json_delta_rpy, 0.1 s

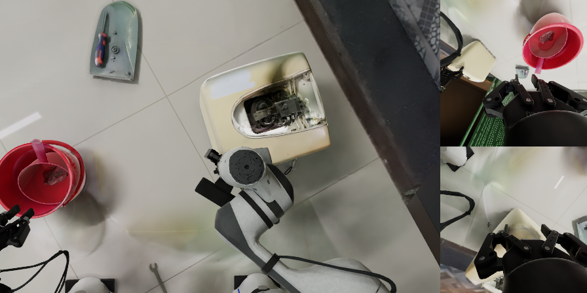R 474 -171 316, -3 2 -100, 53 85 0, 88. L 366 361 400, 54 -35 -76, 20 94 -29, 40. Camera 500 -78 1336, 3 -7 -100, 0 -100 7

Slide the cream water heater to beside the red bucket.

{"right": {"position": {"x": -1.7, "y": -4.2, "z": 3.3}, "rotation": {"roll": 0.7, "pitch": 0.0, "yaw": -0.3}, "grip": 0.98}, "left": {"grip": 0.46}}
